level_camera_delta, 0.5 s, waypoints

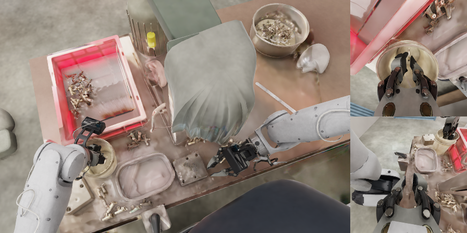R 111 765 136, -82 39 -41, -45 1 89, 18. L -264 850 208, 10 95 30, 95 0 -32, 4. Camera 937, 0 92 38, 100 0 0

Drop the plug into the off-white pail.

R500500500500500500501 L499501500500500500496
